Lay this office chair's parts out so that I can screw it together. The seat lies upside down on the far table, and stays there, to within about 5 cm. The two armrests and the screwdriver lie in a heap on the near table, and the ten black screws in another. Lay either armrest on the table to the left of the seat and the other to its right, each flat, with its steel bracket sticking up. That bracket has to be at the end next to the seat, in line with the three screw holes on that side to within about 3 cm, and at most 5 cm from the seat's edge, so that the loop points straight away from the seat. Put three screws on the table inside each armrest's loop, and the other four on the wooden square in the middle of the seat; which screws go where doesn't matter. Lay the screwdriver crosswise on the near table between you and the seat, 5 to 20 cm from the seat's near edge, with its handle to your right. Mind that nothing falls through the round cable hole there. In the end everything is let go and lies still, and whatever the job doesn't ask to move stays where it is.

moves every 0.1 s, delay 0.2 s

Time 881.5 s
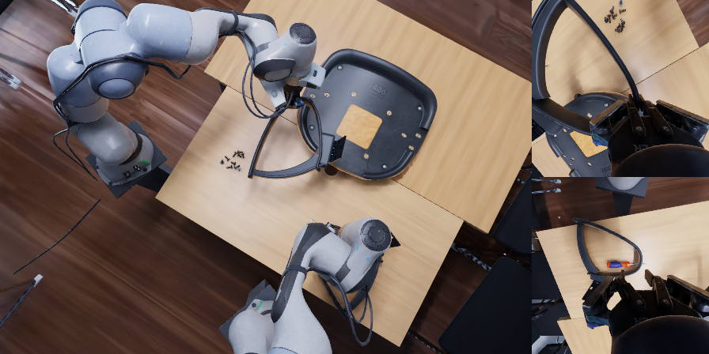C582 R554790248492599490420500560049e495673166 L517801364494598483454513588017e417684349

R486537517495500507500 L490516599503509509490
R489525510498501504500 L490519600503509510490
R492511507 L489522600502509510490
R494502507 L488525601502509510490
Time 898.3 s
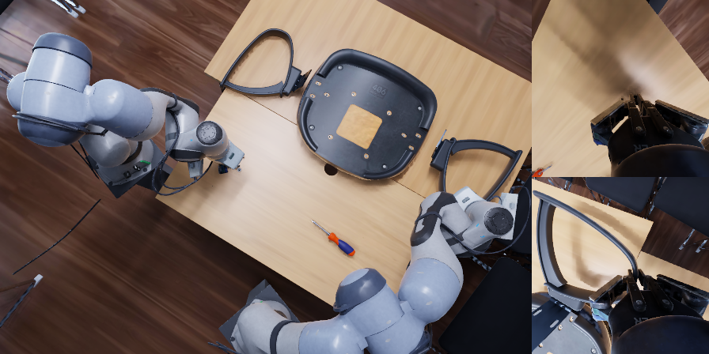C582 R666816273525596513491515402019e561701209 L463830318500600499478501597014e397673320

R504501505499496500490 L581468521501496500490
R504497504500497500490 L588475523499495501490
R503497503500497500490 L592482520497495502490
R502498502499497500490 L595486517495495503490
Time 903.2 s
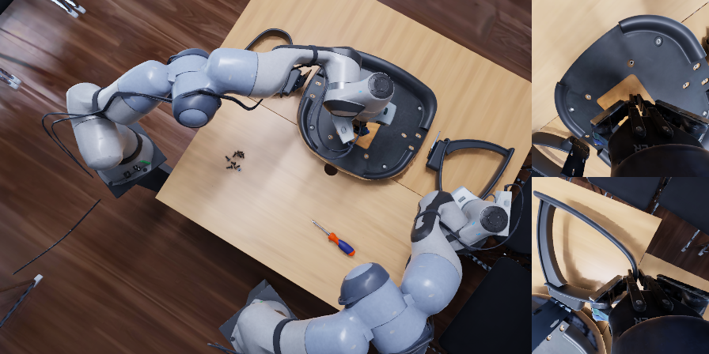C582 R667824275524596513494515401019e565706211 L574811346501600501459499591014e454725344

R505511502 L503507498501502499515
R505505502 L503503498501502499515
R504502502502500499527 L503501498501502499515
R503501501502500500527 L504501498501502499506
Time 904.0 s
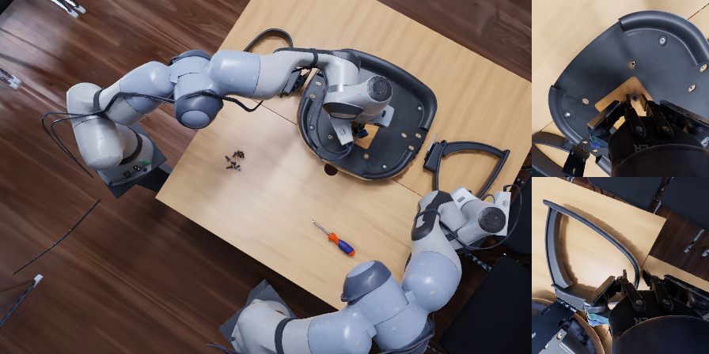C582 R670826276525596515494517402043e566709212 L573814346500600501459499591029e455726344

R482482489 L470456491501508501500
R475466486499500503500 L450461486500511501500
R455460480497503505509 L422477480499515502500
R435460474495506508509 L402491478499517502500
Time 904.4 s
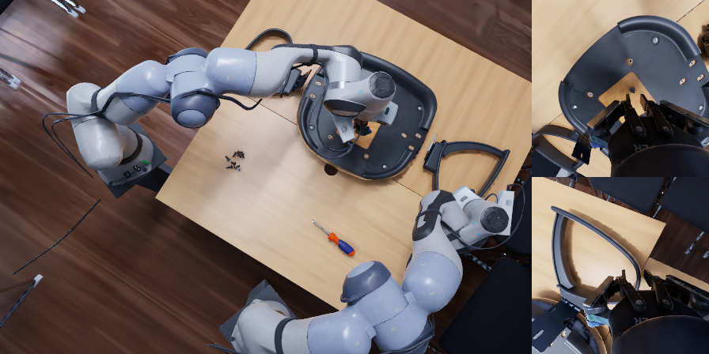C582 R671823277527595515494518402046e565707212 L574805346502600503462498592029e452720344

R410474469492512511519 L386500477498518503500
R393487466489516513511 L376505477498518503500
R383498463486519512513 L374505478499518503500
R382503458484520511500 L375504479500518502500
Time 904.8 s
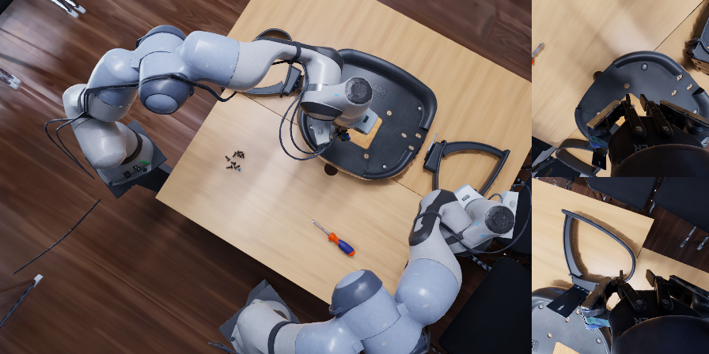C582 R659809275522597513487516402060e556696208 L555801340502600502478499598029e439700346

R385504456483521510500 L377503480500517501500
R388503454483520509500 L380502482500517501500
R391501453483520507500 L382502485501517500500
R394500452482520506500 L384501487502516499500
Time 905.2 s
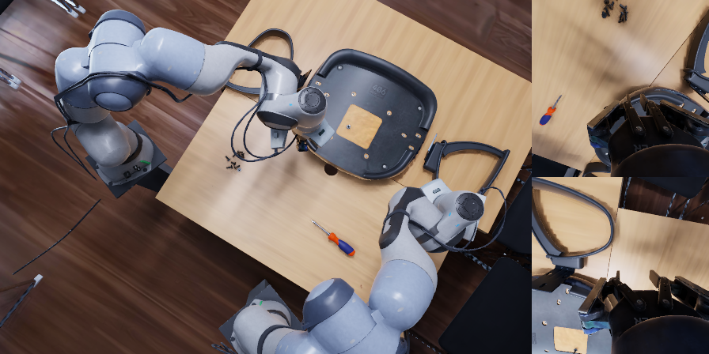C582 R628808270511599498467502406068e542684205 L525804331500600499498501600029e419683340

R397499453482519504500 L389501490504515498500
R400498454482518503500 L393500493505515497500
R411499458483516502500 L405499496505513497500
R421500459484514501500 L416497496505512496500
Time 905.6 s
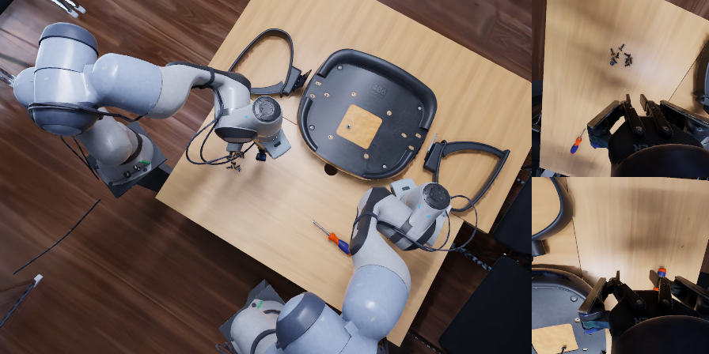C582 R599807263499599484449486415068e530678201 L495806323497600496517505598029e399673325

R440510461487511500500 L435501499504509495500
R455520463489508499500 L449506499502507495500
R471524466492505499500 L467511502501503496500
R482524470494503499500 L481514503500501496500
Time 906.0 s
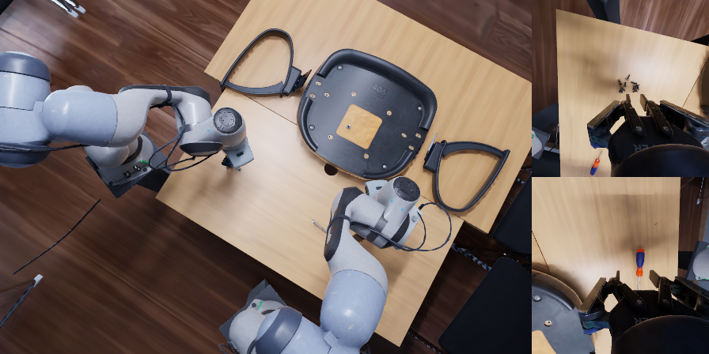C582 R578806257493596473439474425068e522675197 L472807320497600500530501595029e380672310

R490518477496501498500 L491510504499499497500
R494513482496501497500 L495506502498499497500
R496510484496501497500 L497503500498499498500
R496509484496501497500 L497503500498499498500
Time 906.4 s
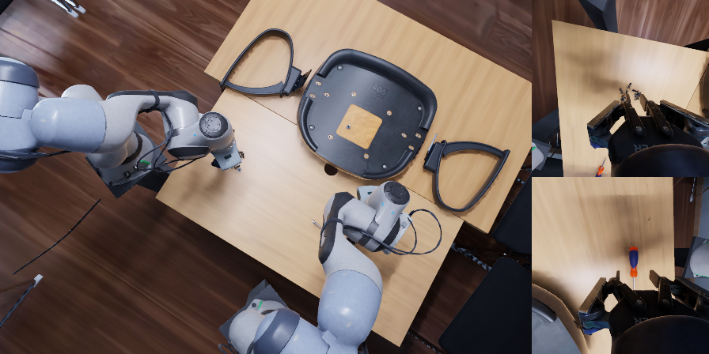C582 R573811253491595470437471428068e522674196 L466810320498600502533499594029e374673308

R496509484496500497500 L497503500498499498500
R496509484496500497500 L497503500498499498500
R496509484496500498500 L497503500498499498500
R496509484496500498500 L497503500498499498500
R496509484496500498500 L497503500498499498500
R496509484496500498500 L497502500
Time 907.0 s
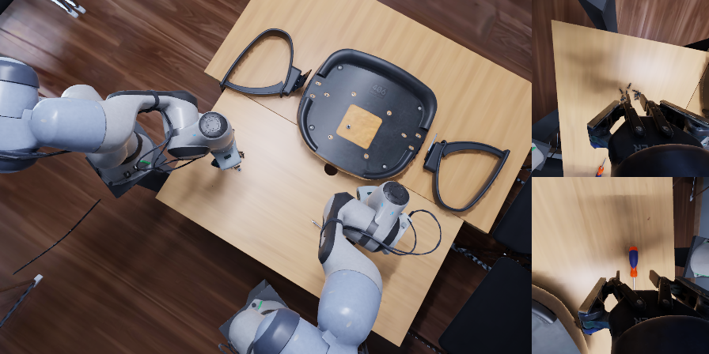C582 R573811252491595470437472428068e522674196 L466810320498600502533499594029e374673308

R496509484496500498500 L497501500
R498508486497500497500
R500505490498500497500
R501502495 L500498499
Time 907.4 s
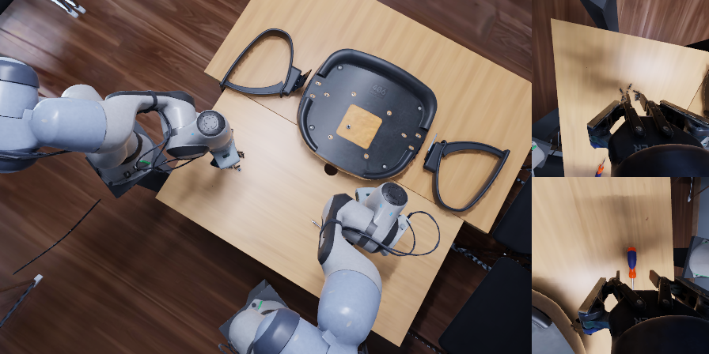C582 R572812250491595469436470429068e522674196 L465811320499600501533500595029e374673308

R501499497
R502499498
R502499498
R502499498
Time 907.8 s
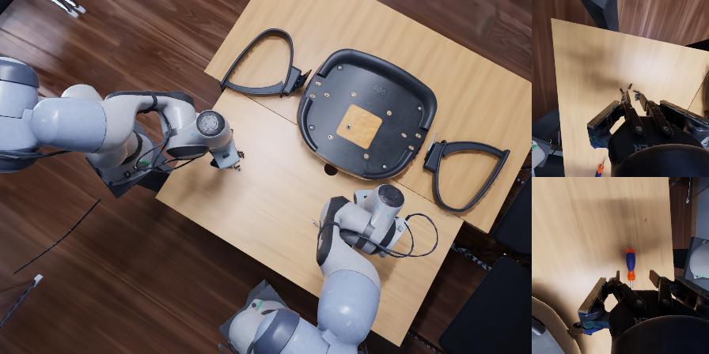C582 R572813249492594468436470429068e522674196 L465811320500600500532500595029e374673308

R502499498 L499498501
R502499498 L499498501
R501499498 L499499501
R500499498 L499499501
R500498499 L499499501
R500498499 L499499501
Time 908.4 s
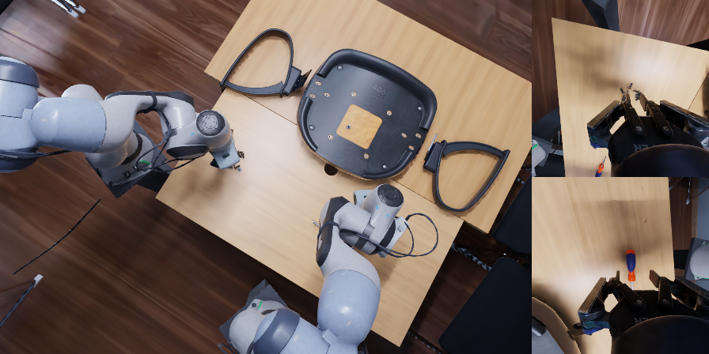C582 R572813249493594467436471429068e522674196 L465811320500600500532500595029e374673308

R500504497501499501500 L500508502
R501509495502499503500 L501518502
R501521491504498505500 L501527502500500500505
R501530489505497507500 L502535500500500501505
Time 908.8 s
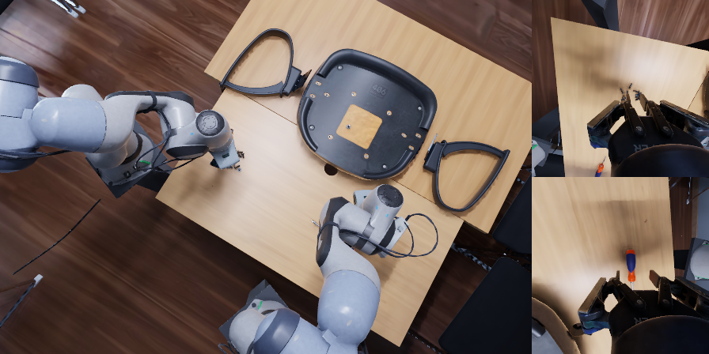C582 R572814249493594468435471429068e522674196 L466811320501600500532499595029e375673308

R499539488505497508500 L503539499
R497544489505498509500 L504541499499500503500
R495544491504499508500 L505539499499499503500
R495541493503500506500 L505537498498499503500
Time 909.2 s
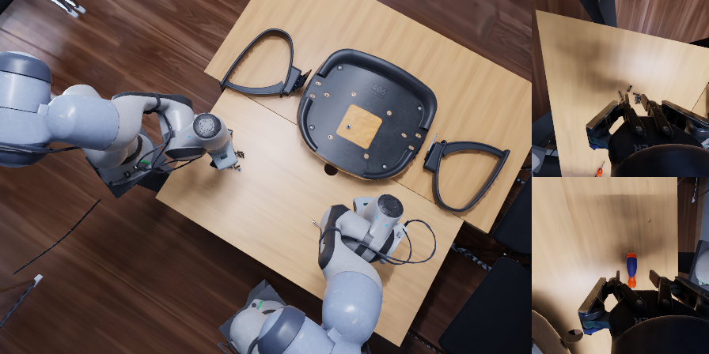C582 R573820245492595471438472427068e524675197 L465819321503600501533498594034e382672311

R495533496502500505500 L505533496498499503500
R496525498501500504500 L505530495498499502500
R498516499501500503460 L506525493
R500509500501500503460 L507521493497499501500
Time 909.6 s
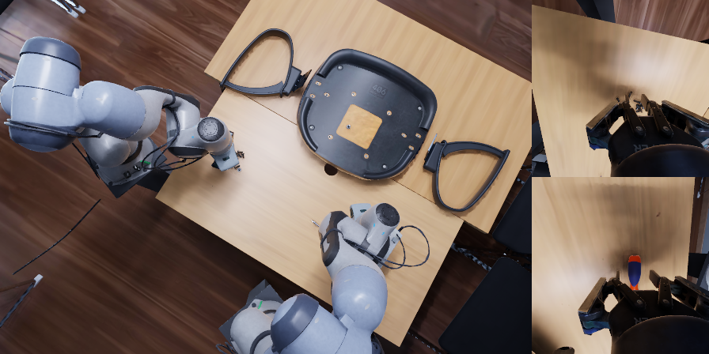C582 R571831242489595472439471426068e529678201 L465828323501600503533497594034e394672319

R501506501501500503460 L508516494497499501500
R501504501501500503460 L509513496497499501500
R501504501501500503467 L509510496
R501505500501500503470 L509508496
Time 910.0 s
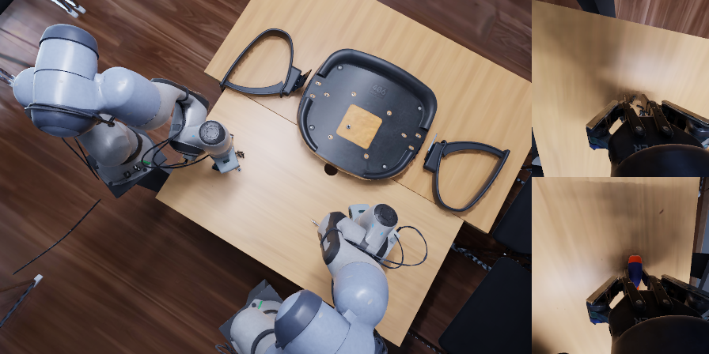C582 R571833242488595472439471426032e531679203 L464833322500600502533498594034e402674326

R501498501501500503470 L508507495498499500467
R501492500501500503470 L508505494499499500467
R501477501 L508505494499500500470
R501463501 L508504494499500500485
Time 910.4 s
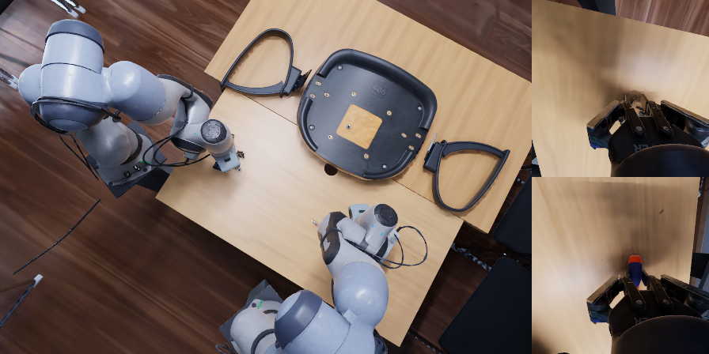C582 R571833242488595472439471426031e530678203 L464835322500600501533499595023e404674329

R501454501 L508502494
R500449501502500503490 L508499494
R498457501502499503490 L508492494
R496466501502499503490 L507485494
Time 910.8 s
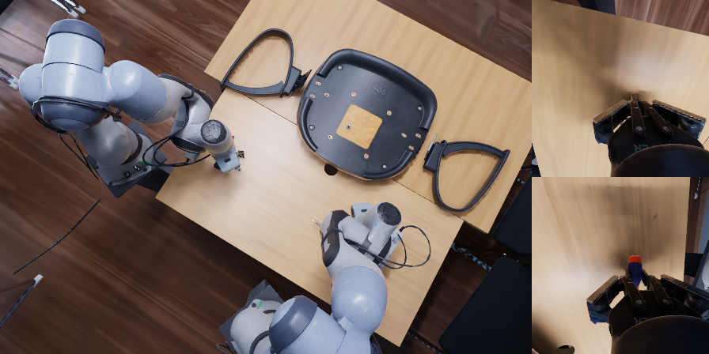C582 R572827242488595471439470427031e527677200 L464835322500600502533499594005e404674329

R495478501502499503490 L513470500
R493488501502500504490 L518458508502500500496
R493493501502500504490 L539455517503499499496
R492495500502500505490 L557457521504498498496
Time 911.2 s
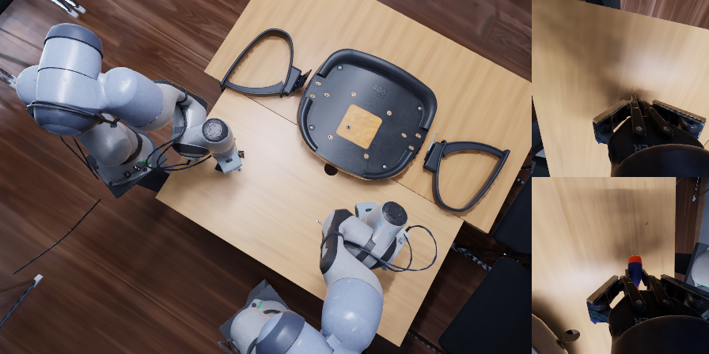C582 R573818242490595472438472426031e522674194 L466832320500600497532503595005e402674326

R492495501502499505490 L574465523502496498496
R493495501502499504490 L585474526501495499496
R493494501502499504490 L592480527499494499496
R493494501501500504490 L597486526497494500496
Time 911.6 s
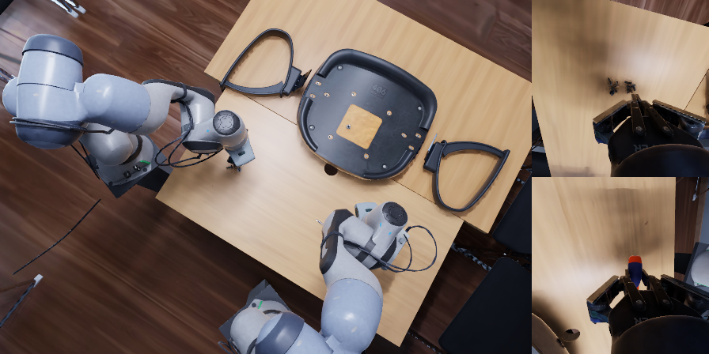C582 R572818242489595472438472426031e522674194 L481819326505600503531496595005e396673321

R494494501502500504490 L599490527495494500496
R494494501502500504490 L600491528496493500496
R494494501502500504490 L600491529497493500496
R494494501502500504490 L600490528498493500496
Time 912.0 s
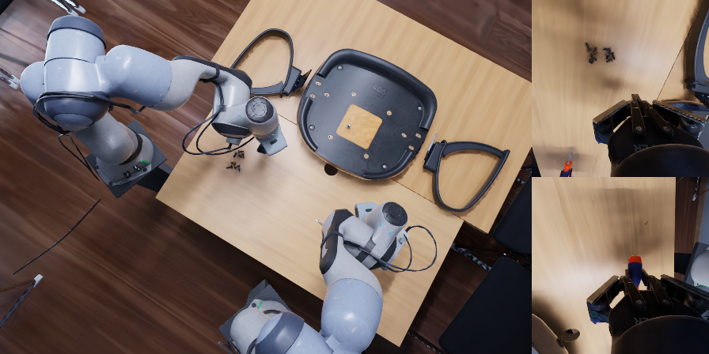C582 R572818242489595472439472426031e522674194 L506811333508600503527495596005e407676333

R494494501502500504490 L600489529499493499496
R495494500501499503490 L600489531500493499496
R497495500 L600489535501493499496
R499496500 L600490537501492499496
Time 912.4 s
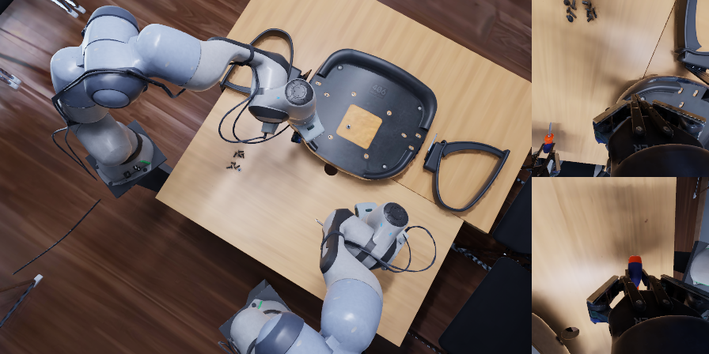C582 R571818242487595473439471426031e522674194 L533805340511599500523497597005e421685344

R499498500 L596493538501492499496
L591495538502492499496
L580503537502492500496
L570509536502493500496
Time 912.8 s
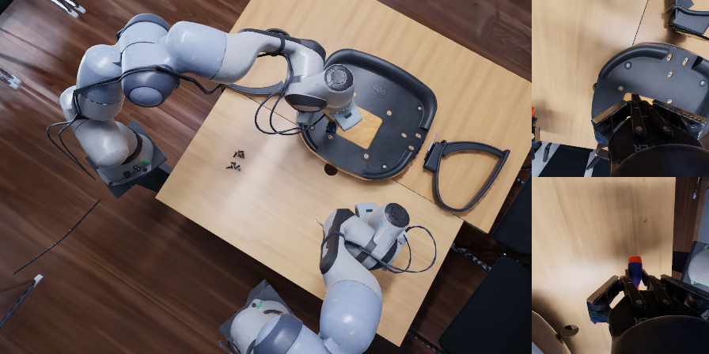C582 R571817242487595473440471426031e521674193 L559798346514599500519498598005e435697348

L553524533502494500496
L538536532503495501496
L523539530503496501496
L513536528503496502496
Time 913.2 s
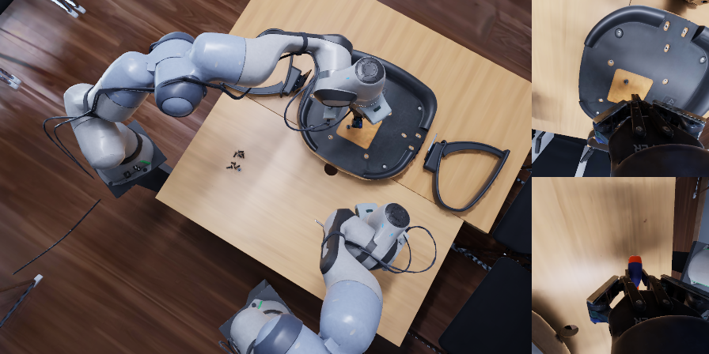C582 R571817242487595473440471426031e521674193 L577797349516599499516498599005e448712347

R499499501 L506524527503496502496
L504514526504496501496
L502509526504497501496
L501507525504497501496
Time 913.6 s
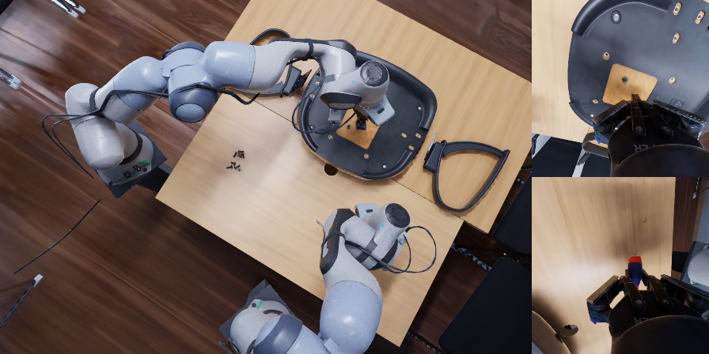C582 R571817242486595473440470426031e521674193 L581805350516599498515500599005e452721347

L500508525504497501496
L500509525504497502496
L500509524504497502496
L500509524504497502496
L499510524504497502496
L499511525504497502496
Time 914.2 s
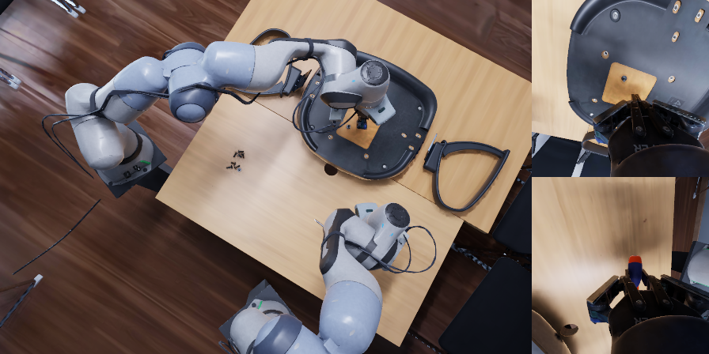C582 R571817242486595473440471426031e521673193 L582804350516599498514499599005e452722347

L499511525504497502496
L499511525504497502496
L499511525504497502496
L500500500500500500496
L500500500500500500496
L500499497
hold
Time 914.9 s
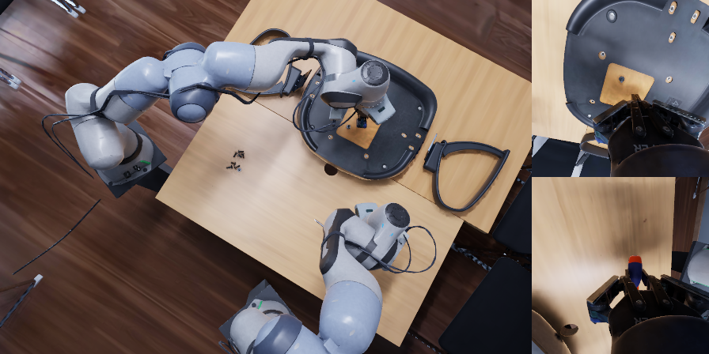C582 R571817242486595473440471426031e521673193 L582805351516599499515498599005e453722347

L499500504
L499501505
L499501504
L499501504
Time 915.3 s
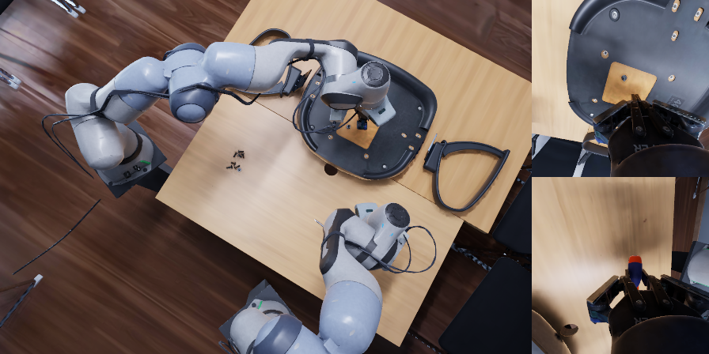C582 R571817242486595473440471426031e521673193 L582804350516599499515498599005e453722346

L499501504
L499501503
L499501503
L498501502
L498501501
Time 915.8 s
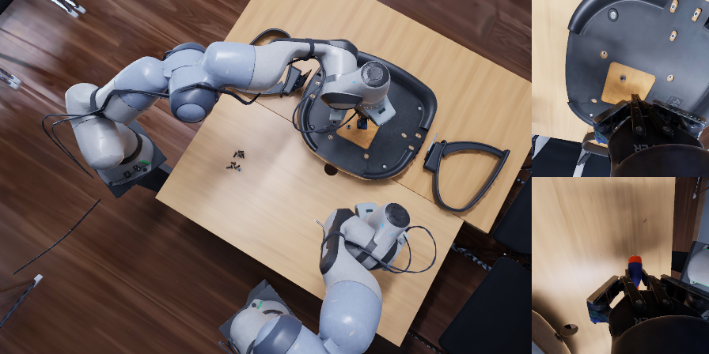C582 R571817242486595473440470426031e521673193 L582804351516599500516498599005e453722347

L498502501
L498502500
L498502500
L498502500
L498502500
L498502501
L499501501
L499501500
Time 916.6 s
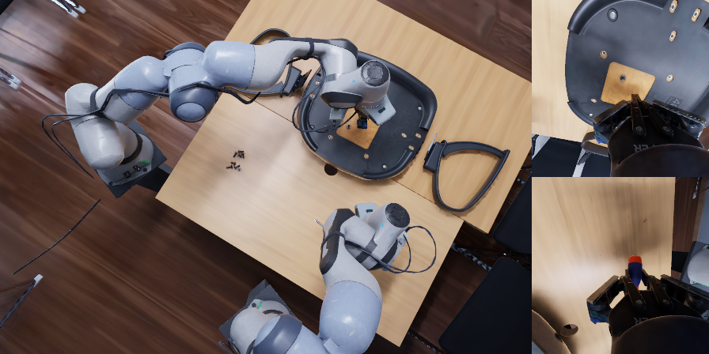C582 R571817242486595473440470426031e521673193 L582804351516599499515498599005e453722347

hold
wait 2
R498501508502499499490 L499508507501497501496
R495501516504498499490 L498516514503495502496
R489503535508495497490 L498521516503496502496
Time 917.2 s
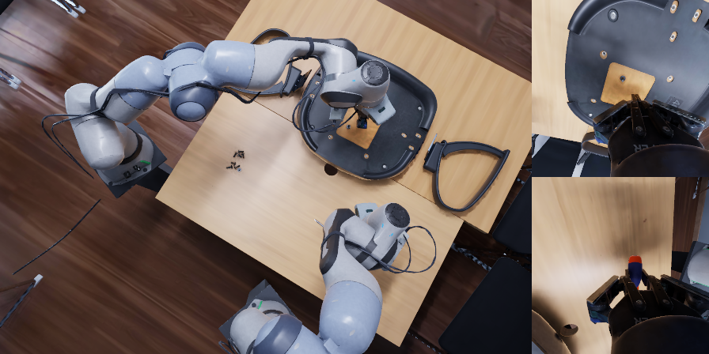C582 R571817242486595473440470426031e521673193 L582805351516599499515498599005e453722347

R483504552512493496490 L500524516502497501496
R477506567515490494490 L502520512
R474508576517488493490 L505515509
R475510571516489493490 L507510507
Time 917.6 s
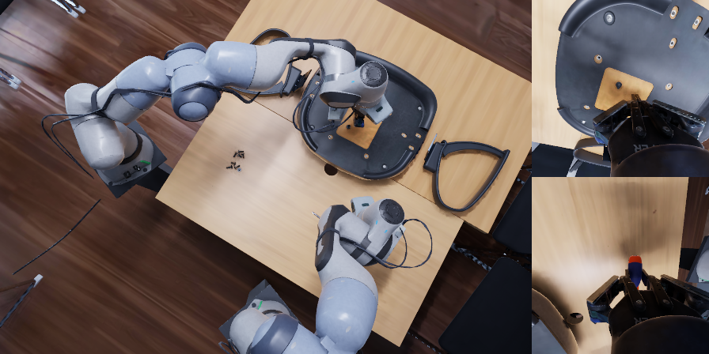C582 R568817251490598480442478422031e520674194 L580811354513599501511497599005e453724348

R478513565514490494490 L507506505
R486525546509494496490 L508503504501500498524
R492535532506497498490 L507501504501500498524
R497544519503499499490 L507501504501500498523
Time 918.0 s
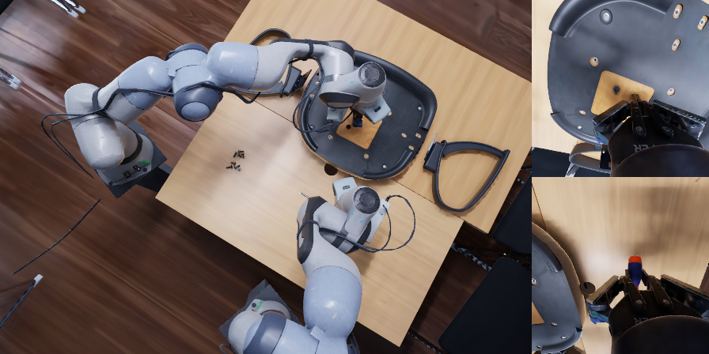C582 R561817271499600496451496413031e519674197 L579814355512599501511498599005e454726348

R500549512 L507502504501500498511
R501544509 L506493504
R502537507 L506485504
R503524508 L500468505
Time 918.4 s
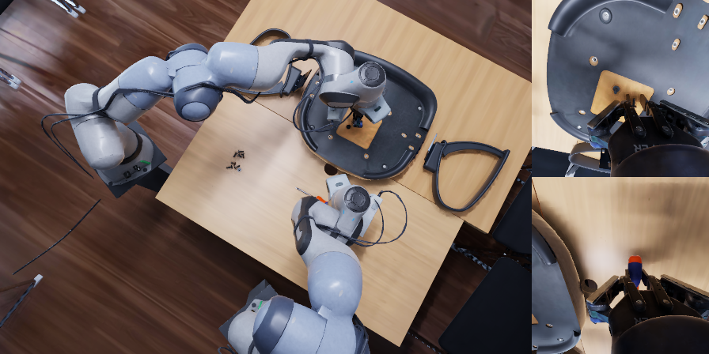C582 R559827275500600500452500412031e523677204 L580814355512599501511498599028e454726348

R505514509 L491454506
R506507509500499499529 L467452511
R505507507500499499529 L443456515
R505508507500499499529 L415470521
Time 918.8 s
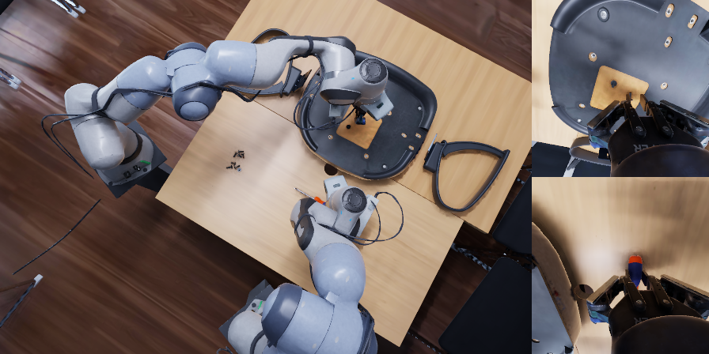C582 R558833275499600500451499413031e526680209 L581807357515599502510497599028e452723349

R504508507500499499520 L396481525
R504501506500499499507 L383490527
R504493506 L377493528
R503476507 L376493527
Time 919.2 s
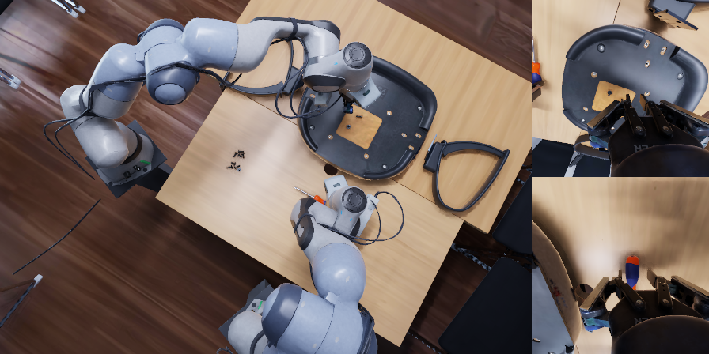C582 R558833276499600500451500413060e526679208 L565798364515599503511496599028e439705353

R501459506 L378492527
R488448509499501499491 L381490527
R474443512500502499491 L383488528
R450454519500506499476 L386487530502498498500
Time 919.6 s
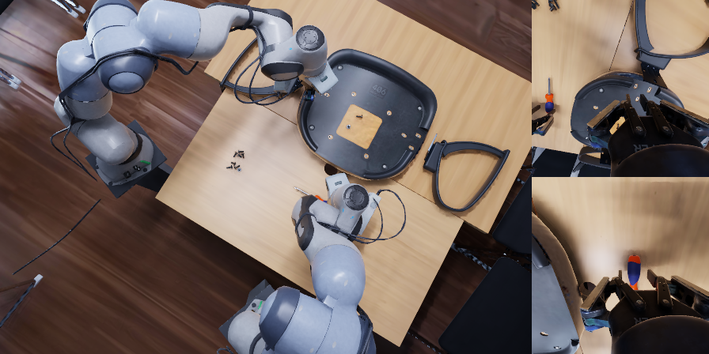C582 R559828277499600500452499412059e524678206 L534797372513599501512498599028e419686351

R432467525500508500484 L389486531502498497500
R417480529500510500480 L399486529503498497500
R411488530500510500495 L407485528503497496500
R411491531500511500495 L424485524503497496500
